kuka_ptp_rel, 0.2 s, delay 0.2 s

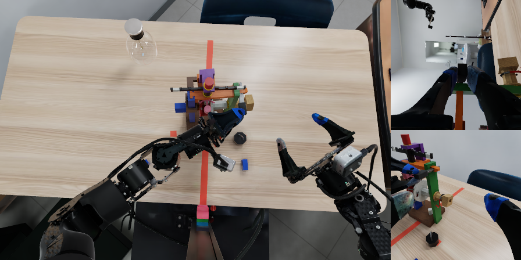R joints -26 52 -7 89 32 26 38, 276 -198 230, 81 59 0, 59 -81 -1, 92. L joints -18 -24 56 82 62 17 -10, 308 -78 215, 56 -83 3, 0 -4 -100, 12. Camera 143 19 762, 22 1 -98, 6 -100 0

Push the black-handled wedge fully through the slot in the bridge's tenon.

R: GRIP(92.1)
L: PTP_REL {A1 -0.08, A2 0.11, A3 0.04, A4 -0.13, A5 -0.01, A6 -0.01, A7 0.00}
L: GRIP(24.2)
